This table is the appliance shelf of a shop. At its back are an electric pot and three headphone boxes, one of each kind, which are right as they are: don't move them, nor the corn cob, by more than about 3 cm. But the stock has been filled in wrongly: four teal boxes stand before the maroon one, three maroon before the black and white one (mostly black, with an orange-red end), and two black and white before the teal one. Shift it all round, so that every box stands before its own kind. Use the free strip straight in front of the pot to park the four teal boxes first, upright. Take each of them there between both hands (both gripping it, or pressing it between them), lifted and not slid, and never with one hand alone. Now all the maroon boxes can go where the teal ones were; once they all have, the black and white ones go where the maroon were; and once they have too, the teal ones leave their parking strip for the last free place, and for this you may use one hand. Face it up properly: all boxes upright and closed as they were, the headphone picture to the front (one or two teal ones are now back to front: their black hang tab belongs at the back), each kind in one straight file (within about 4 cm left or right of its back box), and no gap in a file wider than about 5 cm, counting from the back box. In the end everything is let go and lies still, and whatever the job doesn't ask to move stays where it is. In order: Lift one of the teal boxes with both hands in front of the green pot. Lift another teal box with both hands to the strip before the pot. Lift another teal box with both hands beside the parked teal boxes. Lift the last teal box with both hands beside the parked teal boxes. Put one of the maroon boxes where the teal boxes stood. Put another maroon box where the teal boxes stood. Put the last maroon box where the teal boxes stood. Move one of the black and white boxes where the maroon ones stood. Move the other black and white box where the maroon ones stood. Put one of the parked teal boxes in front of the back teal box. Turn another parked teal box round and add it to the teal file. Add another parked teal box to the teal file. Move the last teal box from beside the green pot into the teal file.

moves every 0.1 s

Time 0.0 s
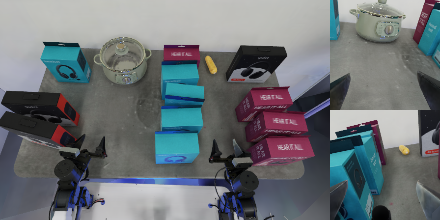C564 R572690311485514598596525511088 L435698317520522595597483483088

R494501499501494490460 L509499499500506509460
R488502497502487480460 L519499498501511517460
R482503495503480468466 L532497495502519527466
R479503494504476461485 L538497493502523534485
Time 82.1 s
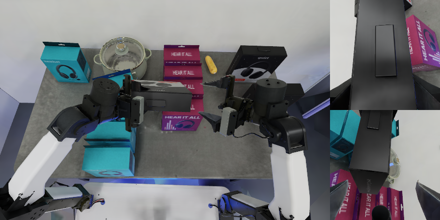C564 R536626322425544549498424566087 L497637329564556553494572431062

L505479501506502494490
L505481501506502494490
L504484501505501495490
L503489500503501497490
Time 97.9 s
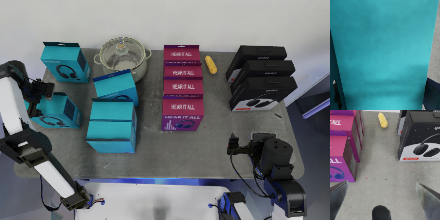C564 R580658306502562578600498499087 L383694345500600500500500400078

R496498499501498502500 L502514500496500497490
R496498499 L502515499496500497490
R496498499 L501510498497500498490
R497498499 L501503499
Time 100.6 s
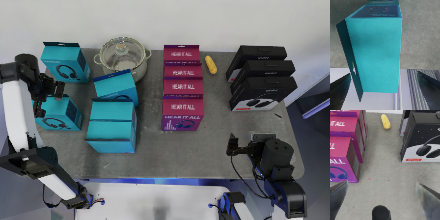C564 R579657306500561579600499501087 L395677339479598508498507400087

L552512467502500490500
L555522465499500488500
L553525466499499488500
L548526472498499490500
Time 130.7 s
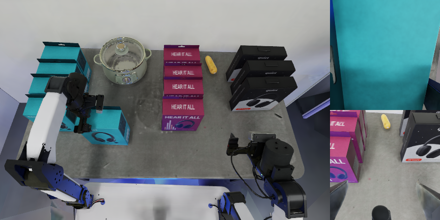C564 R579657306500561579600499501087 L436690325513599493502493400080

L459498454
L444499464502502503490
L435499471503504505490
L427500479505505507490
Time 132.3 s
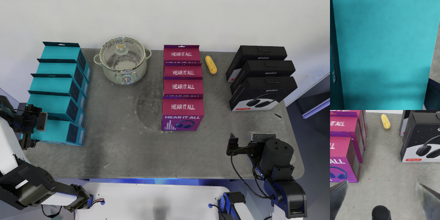C564 R579657306500561579600499501087 L385696320504599516499516401080

L497494502
L497494502
L497494502
L497495502
L498496501
L498498501
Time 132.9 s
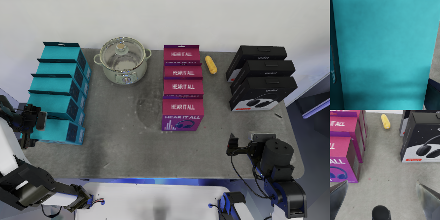C564 R579657306500561579600499501087 L385695320503598517500517402080

L498499501
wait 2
L499501497494500500490
L500502493488499500490
L501504490484499499490
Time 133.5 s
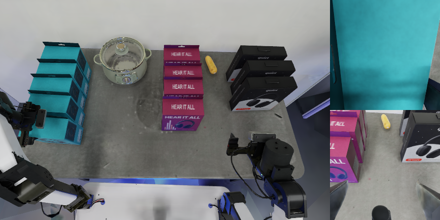C564 R579657306500561579600499501087 L383694321501599513500513401080

L503506485482500499490
L504509485483500498490
L504510488486500499490
L503512491489500499490
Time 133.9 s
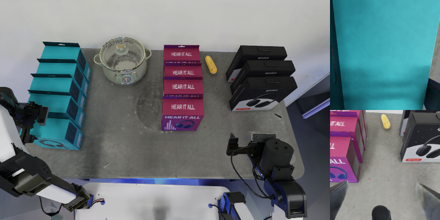C564 R579657306500561579600499501087 L383696320502600500501500400080

L503513491491501499490
L503509490493501499490
L503508490493501499490
L503508489493501499514
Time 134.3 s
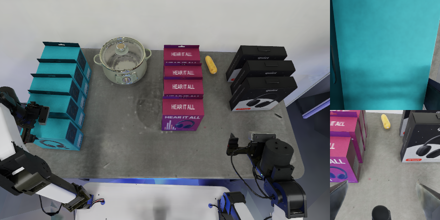C564 R579657306500561579600499501087 L383697320502600499501499400080

L504508489493501499509
L508496493495501501507
L513482496496500503500
L515467498499500506500
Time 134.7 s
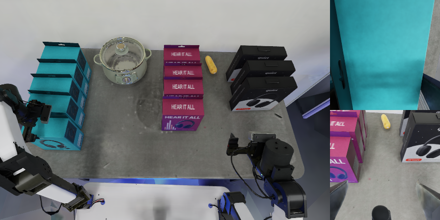C564 R579657306500561579600499501087 L386693321498600499500499400087

L517460498500499508500
L522457499505494506500
L526456500510488504500
L534466494516475495500
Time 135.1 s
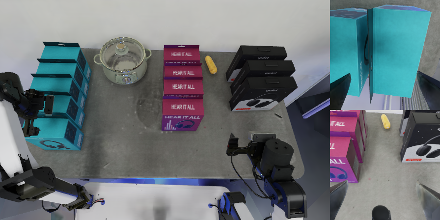C564 R579657306500561579600499501087 L394675324490599513510514402087

L541476490521466486500
L541485488522461480500
L539488490523460477500
L536490489522460475500
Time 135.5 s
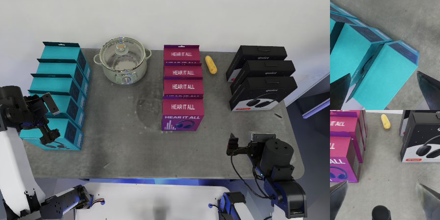C564 R579657306500561579600499501087 L409666320501591541557533425087

L534490489522460474500
L531490489522460473500
L528490489522460472500
L522490489521464472500
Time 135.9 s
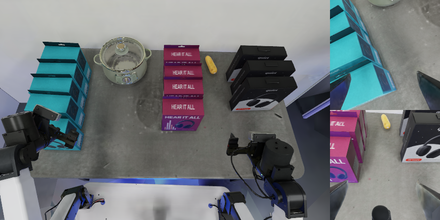C564 R579657306500561579600499501087 L421661315504574567592523469087

L517491488520466473500
L511495491515476480500
L506497493510483486500
L500500497505490493500
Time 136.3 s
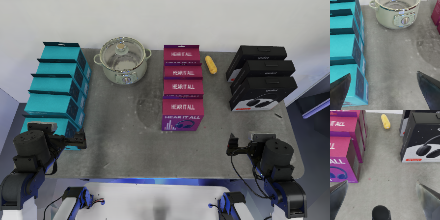C564 R579657306500561579600499501087 L427659311504560580600502493087

L495501499502494498500
L494502500500496501500
L495503500499498502500
L495503500
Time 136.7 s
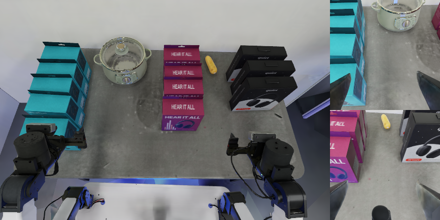C564 R579657306500561579600499501087 L427658311503559581600499498087

L495502500
L497502500
L498502500
L499502500
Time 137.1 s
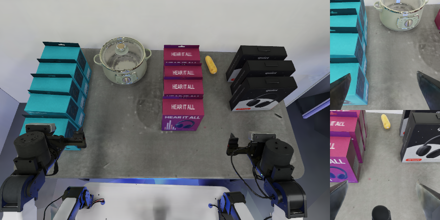C564 R579657306500561579600499501087 L426659311501559581600500499087

hold
hold
hold
hold
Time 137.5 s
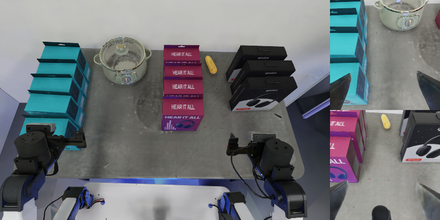C564 R579657306500561579600499501087 L426659311501559580600501499087

hold
hold
hold
hold
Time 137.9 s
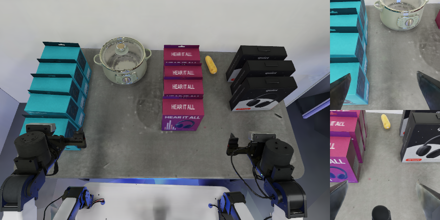C564 R579657306500561579600499501087 L426659311501559580600501499087

hold
hold
hold
hold
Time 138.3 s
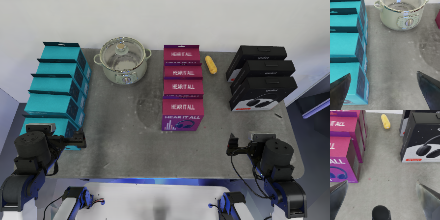C564 R579657306500561579600499501087 L426659311501559580600501499087

done
